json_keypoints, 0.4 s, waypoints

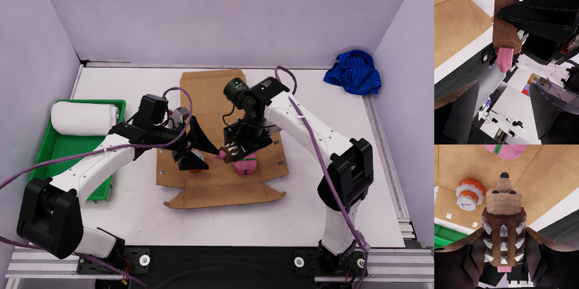R 272 -33 168, 6 11 -99, -84 -53 -11, 46. L 231 36 203, 10 -87 -48, 18 -46 87, 64. Camera -178 9 943, 52 1 -85, 1 -100 0
{"right": {"points": [264.9, -46.0, 287.3, 300.0, -15.4, 171.9, 244.6, -50.3, 164.6]}, "left": {"points": [219.9, 141.1, 260.6, 239.2, 17.2, 239.5, 223.7, 55.8, 166.3]}}

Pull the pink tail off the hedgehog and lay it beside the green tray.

{"right": {"points": [265.1, -45.8, 287.3, 281.4, -27.2, 169.4, 263.2, -38.6, 167.1]}, "left": {"points": [232.2, 125.4, 251.5, 253.6, 1.4, 231.5, 238.7, 40.2, 156.9]}}
